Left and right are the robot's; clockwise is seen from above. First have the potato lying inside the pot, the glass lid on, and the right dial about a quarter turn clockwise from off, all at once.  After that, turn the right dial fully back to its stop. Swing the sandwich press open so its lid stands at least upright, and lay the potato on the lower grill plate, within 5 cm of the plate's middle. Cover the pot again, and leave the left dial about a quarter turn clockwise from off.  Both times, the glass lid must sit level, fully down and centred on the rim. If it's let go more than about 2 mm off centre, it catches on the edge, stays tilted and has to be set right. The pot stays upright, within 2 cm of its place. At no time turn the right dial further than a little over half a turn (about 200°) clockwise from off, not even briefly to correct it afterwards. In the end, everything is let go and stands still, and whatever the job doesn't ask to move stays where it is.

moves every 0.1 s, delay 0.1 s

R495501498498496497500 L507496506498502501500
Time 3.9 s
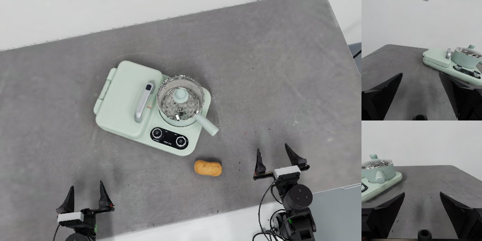C574 R575749299481525595598502519087 L430746270489520597598485514087

R489502497495492495500 L513491512497504502500
R478503494491484490500 L524481524496507503500
R471504491488478487500 L532474533494510504500
R466506488486474484500 L540470540493512505500
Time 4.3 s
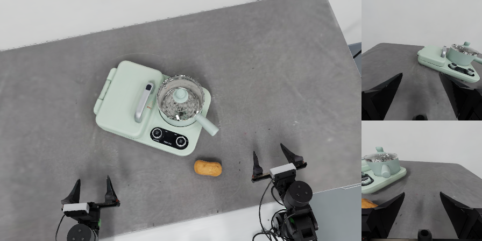C574 R570750298472535590595495531087 L437742276497527596599487507087

R464507487485473483500 L542471541492512506500
R464507487485473483500 L544476542491512506500
R465507487486473483500 L545480542490513506500
R466507486485473483500 L547486542489513506492
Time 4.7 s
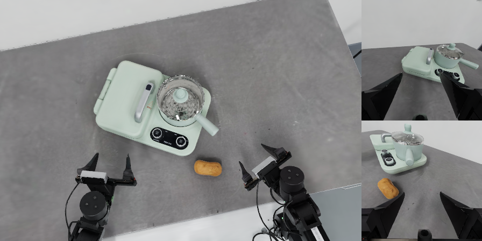C574 R557752294455559567576486563087 L454730293511537592599493491087

R466507486485473483500 L548489541489513506492
R466508486485473483500 L550493541489513506490
R467508485484473483500 L550495542490513506493
R469507485484474484500 L550499542490512506489
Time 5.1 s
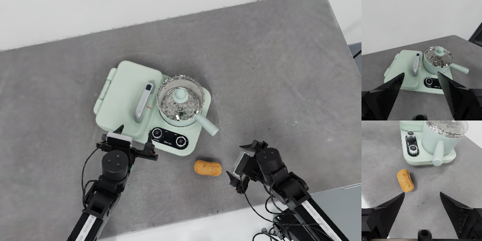C574 R543754289453580537546487588087 L472724310522549584597498476076

R471507485485475485500 L550502541490512505492
R478506487488480488500 L548504539490512505488
R485505489490485492500 L546504537490511505492
R493502493494492496500 L535506526492508504493
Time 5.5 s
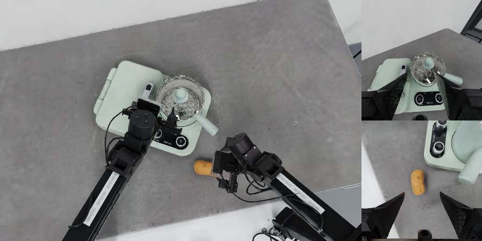C574 R533756286462592510518496598087 L491721328530559575593500463062

R498502495497497499500 L525509516493506504500
R499501496 L513508507496504503500
R499501497 L506508502498503502500
R499501498 L503508500
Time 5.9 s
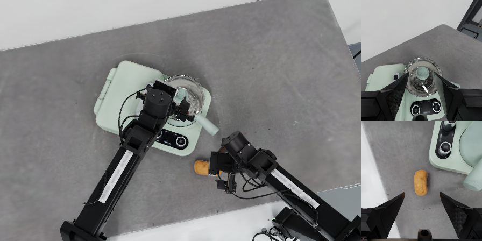C574 R532757284464593506513499599087 L499721334533564570590500457057

L503507500
L503507500
L503507500
L503505500
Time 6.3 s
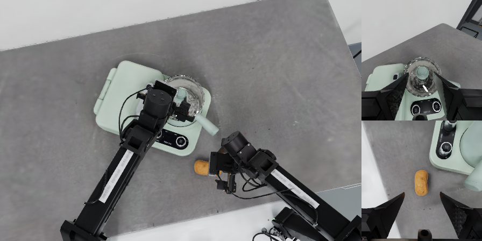C574 R532757284464593505513499599087 L499722334533565569590501457057

L502502500
hold
hold
hold
R495505499504500499489 L504509505
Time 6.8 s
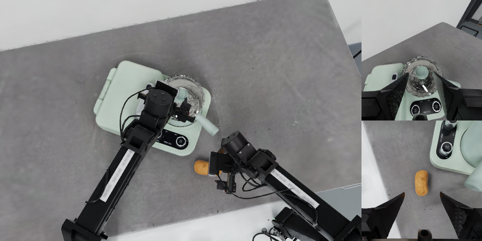C574 R532757284464593505513500599087 L499723334533565568590501456057

R489510499508500499489 L507518509
R485518502512501498482 L508524511499499500493
R483523505513502499487 L508523513499499499493
R487523507510502499493 L506516512
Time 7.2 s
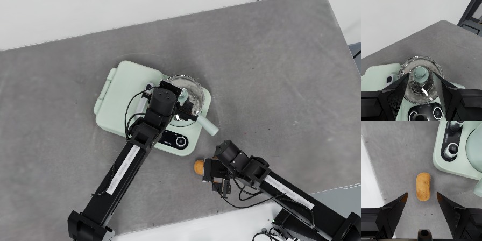C574 R528763282466593512512491599069 L502730337533566568590500456052

R490520510506502500500 L505511510
R493517509503501501500 L502504506
R494516507 L500500503
R496509506
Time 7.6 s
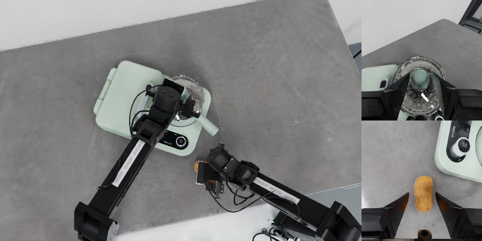C574 R525771284467593517513486598065 L504734340533565568590500456050

R498502504
R499499503
R500499502
R499499502501500500460 L499501501500499500460
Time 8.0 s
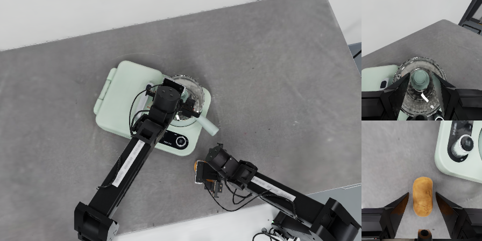C574 R524773285466592518513486598065 L504734340533565568590500456050

R499499502501500500460 L499501501500500500460
R499499502501500500460 L499501500500500500465
R500499501501500500460 L501501499500500500471
R500499501501500500460 L501501499500500500471
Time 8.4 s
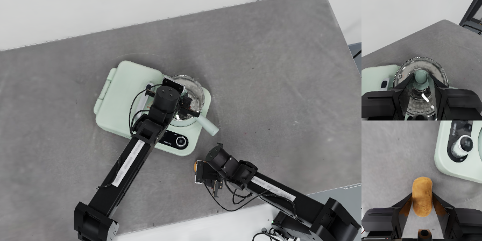C574 R524773285466592518513486598045 L503734341533565568590500457030

R500499501501500500460 L500501500500500500471
hold
hold
hold
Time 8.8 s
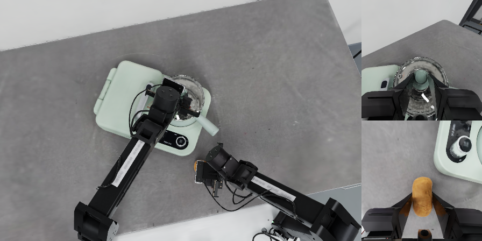C574 R524773285466592519513485598045 L503734341533565569590500457030

hold
R500490498 L500496500
R500479497 L500492500
R500462495500502500490 L500481499
R502451493499504500490 L500470500
R506451499497514502490 L482465502502497499490
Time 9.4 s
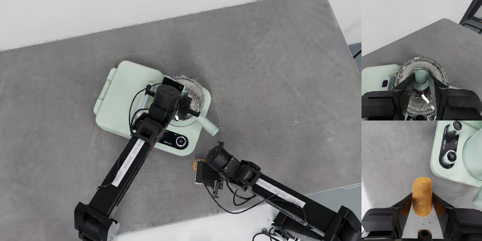C574 R523761284464591521514483598045 L503732340532567567590500456030

R510456506495524504490 L465466505502493499490
R512467512494532506490 L442476508502488500490
R512474517494535508490 L429482510503485500490
R512480518495535508490 L426486510504485500490
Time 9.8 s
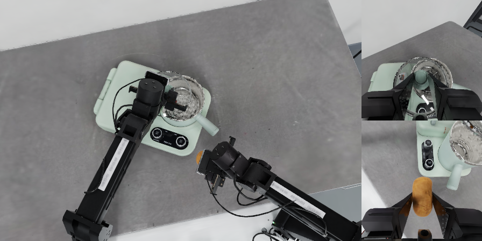C574 R525745287464589528542489590045 L488725341527568568594499465030

R511479519496534508490 L428485510504485500490
R508484515497527507490 L432483510505486500490
R507489511497520505490 L435483509505487500490
R505496505498511502490 L451484508505490500490
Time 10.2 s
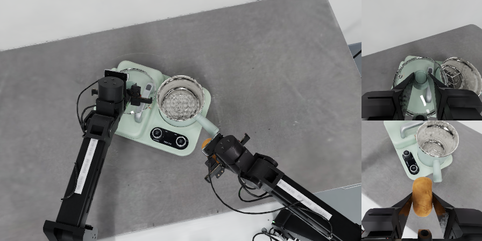C574 R528737293467587536572498569045 L461724343512568572599499484030

R503498503499505500490 L464485507505493500490
R502500502 L484486505504497500490
R502500502 L494486503504499500490
R502500501 L500486503504500500490
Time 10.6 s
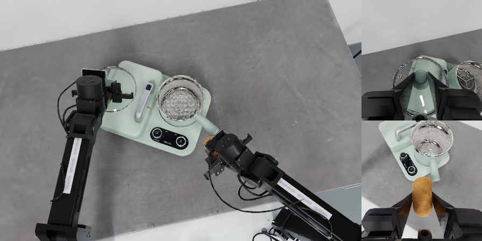C574 R528737294468587537576500565045 L448724345506568573600499492030

R502500501 L500488503504500500490
L500488503504500500490
L500488503504500500490
L500489502504500500490
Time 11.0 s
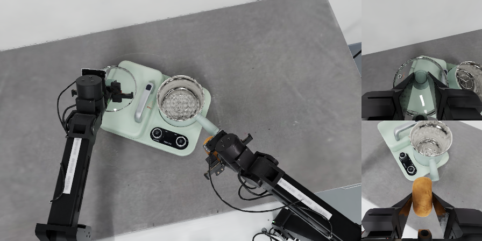C574 R529737294469587537577500564045 L449723345506568573600499492030

L500491502503500501490
L500496501
hold
hold
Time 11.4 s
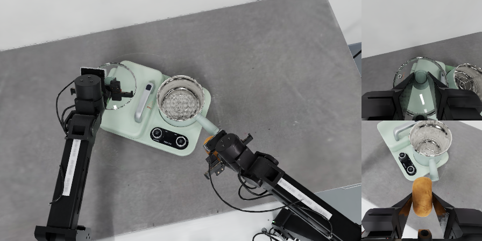C574 R529737294469587537577500564045 L449720345506565576600500492030

hold
hold
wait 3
R495497509
R490494517
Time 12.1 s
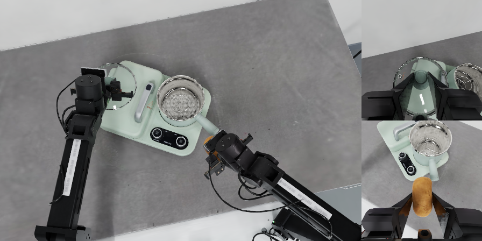C574 R529736295469588537577500564045 L449721345506565575600500492030

R479490532
R472486543
R466487552
R465490553
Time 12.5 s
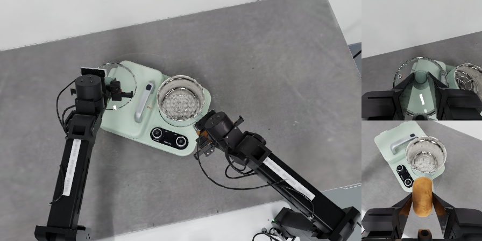C574 R520732310470587539578499562045 L449721345506565575600500492030

R465497554
R466501554
R470514546497499498490
R474525538494499496490
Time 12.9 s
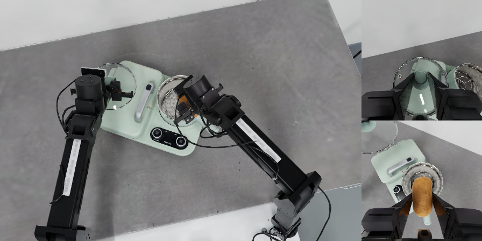C574 R507730332470587539578499562045 L449721345506565575600500492030

R485536520491498494490
R495543506490498493490
R499538498492499495490
R498532498495499497490
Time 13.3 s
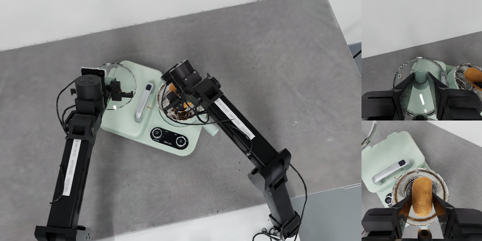C574 R502742340477592531578499562045 L449721345506565575600500492030

R497523499
R496519500
R497512500
R497506500
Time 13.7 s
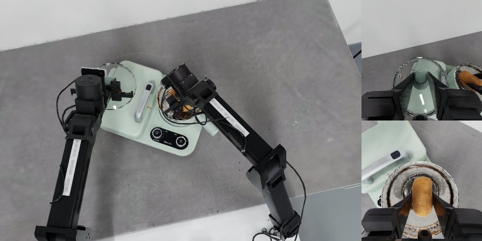C574 R502750340479594528578499562045 L449721345506565575600500492030

R497502499500499501517
R498502499499499501517
R498502499499499501514
R498501499
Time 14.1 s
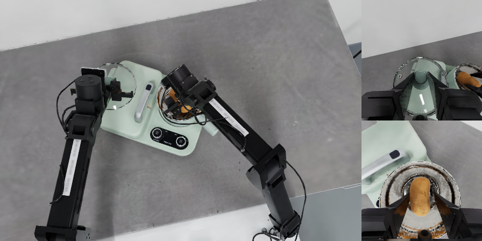C574 R502751340479593529578499562059 L449721345506565575600500492030

R499502499
R499502499
hold
hold
